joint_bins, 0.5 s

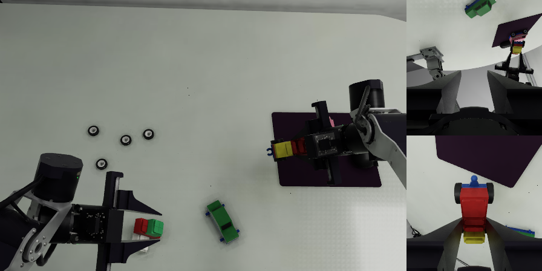R joints 4 103 76 -43 -30 -101, 391 -176 140, 25 51 -82, -88 -23 -41, 31. L joints -19 57 53 -53 44 64, 177 102 244, 15 -78 -60, 97 0 24, 39. Camera 23 16 885, 46 2 -89, 5 -100 1

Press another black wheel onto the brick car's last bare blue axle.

109 171 180 64 150 138 48 128 128 128 128 128 128 115
